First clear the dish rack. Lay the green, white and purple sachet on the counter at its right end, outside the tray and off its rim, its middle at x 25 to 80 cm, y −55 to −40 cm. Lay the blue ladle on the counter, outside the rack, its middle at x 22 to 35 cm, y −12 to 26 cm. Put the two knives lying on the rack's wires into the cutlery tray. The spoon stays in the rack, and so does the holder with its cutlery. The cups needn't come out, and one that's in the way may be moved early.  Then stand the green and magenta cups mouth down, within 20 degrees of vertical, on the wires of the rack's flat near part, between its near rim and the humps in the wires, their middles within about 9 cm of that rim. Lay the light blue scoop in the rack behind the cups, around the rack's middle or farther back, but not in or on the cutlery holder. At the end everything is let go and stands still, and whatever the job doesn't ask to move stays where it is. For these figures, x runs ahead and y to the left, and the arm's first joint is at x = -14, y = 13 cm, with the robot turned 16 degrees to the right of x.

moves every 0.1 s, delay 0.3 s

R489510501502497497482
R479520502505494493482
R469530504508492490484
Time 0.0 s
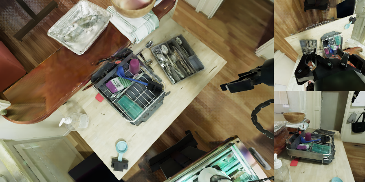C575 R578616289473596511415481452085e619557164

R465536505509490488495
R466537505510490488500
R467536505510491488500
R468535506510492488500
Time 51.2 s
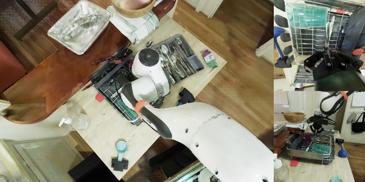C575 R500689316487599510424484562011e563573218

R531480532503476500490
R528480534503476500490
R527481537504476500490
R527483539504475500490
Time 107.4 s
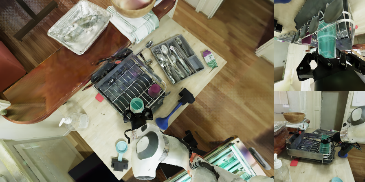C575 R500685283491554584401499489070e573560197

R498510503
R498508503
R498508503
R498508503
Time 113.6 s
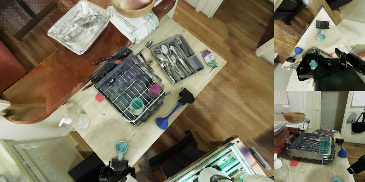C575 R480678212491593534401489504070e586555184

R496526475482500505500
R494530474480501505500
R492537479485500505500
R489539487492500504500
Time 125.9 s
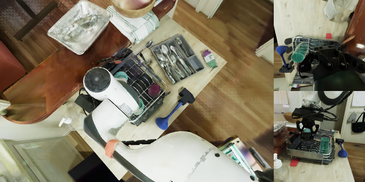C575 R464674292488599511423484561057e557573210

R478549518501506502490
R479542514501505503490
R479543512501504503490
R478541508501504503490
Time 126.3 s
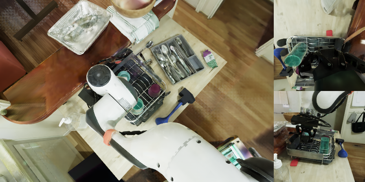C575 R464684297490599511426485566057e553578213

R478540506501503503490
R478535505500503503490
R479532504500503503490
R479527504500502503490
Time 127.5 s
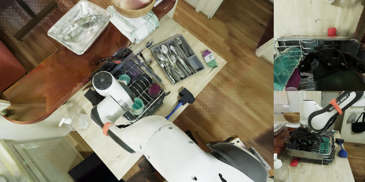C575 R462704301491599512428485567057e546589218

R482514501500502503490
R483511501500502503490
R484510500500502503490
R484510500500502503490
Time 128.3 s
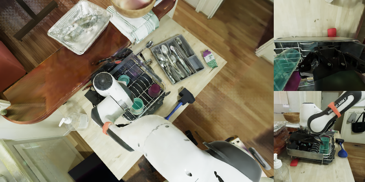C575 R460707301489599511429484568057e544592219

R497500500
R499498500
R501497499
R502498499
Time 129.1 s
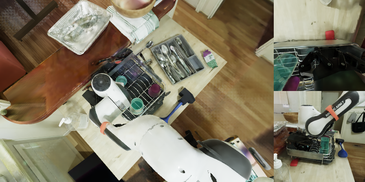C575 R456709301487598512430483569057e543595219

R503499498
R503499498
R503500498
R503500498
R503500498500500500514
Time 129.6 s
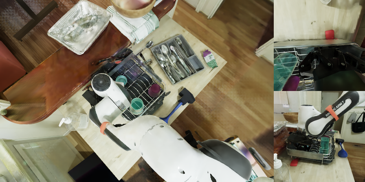C575 R457709302487598512430482569057e543595219

R502499498500500500511
R501498498500499500511
R501498498
R501499499
hold
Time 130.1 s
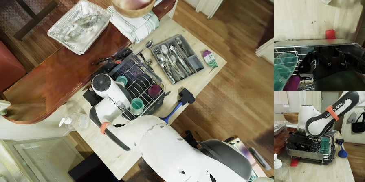C575 R457709301488599512430483569068e543594219

hold
hold
hold
hold
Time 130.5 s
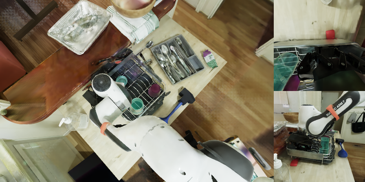C575 R457709301488599512430483569068e543594219

hold
R501486499
R503473497
R506455495
R509443492
R516437489
R521436487499500497500
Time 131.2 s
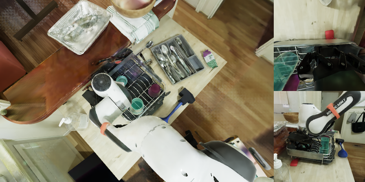C575 R457704301486598513430481569068e545591218

R528437487499500497517
R533438487499500496517
R536440487499500496514
R538441487499500496505
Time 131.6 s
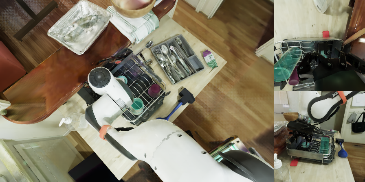C575 R459685300485598513430480568070e551581214

R534450488499500497500
R529460489499500497500
R521477492499500497500
R514490495500500497500
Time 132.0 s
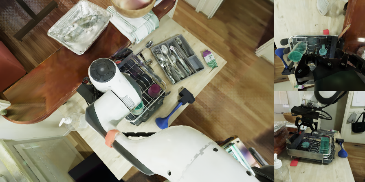C575 R466669298485598512430481568085e558573210

R509498497500500496500
R506501499501500496500
R505501501501500497500
R504499502501500497500
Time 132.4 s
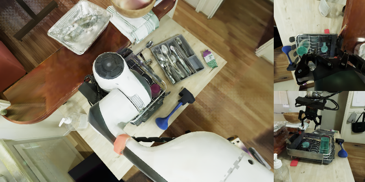C575 R471661295485598511430481569085e564567207

R503498502
R502498502
R500498501
R499498501
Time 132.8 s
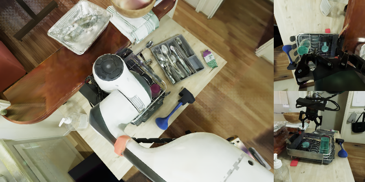C575 R472662295487598512429482568085e564567206

R498498501
R498498501
R498499501
R498500501
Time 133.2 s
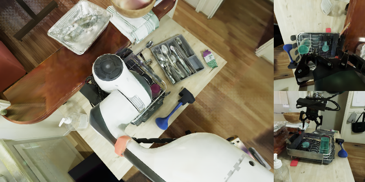C575 R473662295488599512429483568085e564567206

hold
hold
hold
R499501501
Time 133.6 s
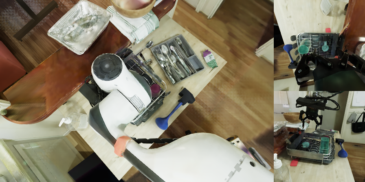C575 R472661295488599512429483568085e564567206

R499501501
hold
R499501501
R499501501
R499501501
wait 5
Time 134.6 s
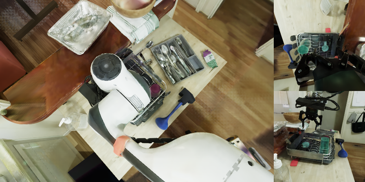C575 R472661295488599512429483568085e564567206

done
